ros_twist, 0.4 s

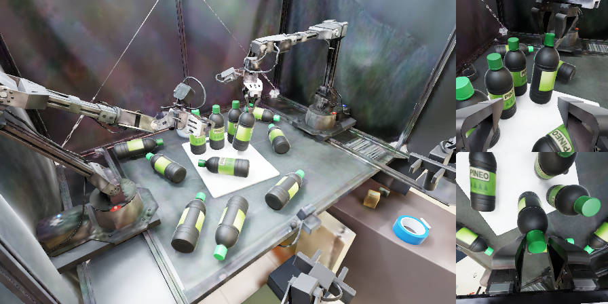R 55 -66 207, 4 6 -100, 85 -52 0, 28. L 56 128 214, 20 -92 -32, -98 -22 1, 66. Camera -570 479 604, 66 -47 -59, -58 -82 0

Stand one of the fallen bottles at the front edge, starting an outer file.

right_twist: {linear: {x: 0.004, y: 0.000, z: -0.006}, angular: {x: -0.13, y: 0.05, z: 0.00}}
right_gripper: {position: 0.000}
left_twist: {linear: {x: 0.000, y: 0.000, z: 0.000}, angular: {x: 0.00, y: 0.00, z: 0.00}}
left_gripper: {position: 0.066}
